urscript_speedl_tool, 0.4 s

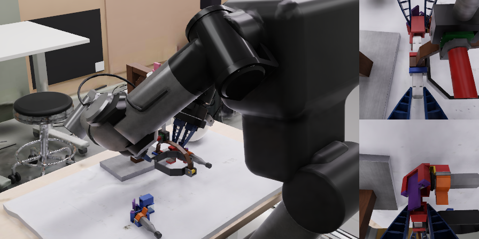R -8 679 1372, -38 84 -38, 71 0 -70, 22. L -98 679 1283, 50 71 50, 71 0 -70, 14. Camera 768, 0 40 92, 100 0 0

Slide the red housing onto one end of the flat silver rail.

speedl(in_tool([-0.007, -0.003, -0.005, -0.01, 0.03, -0.02]), a=5) # right
rq_move(255) # right
speedl(in_tool([0.000, 0.000, 0.000, 0.00, 0.00, 0.00]), a=5) # left
rq_move(255) # left
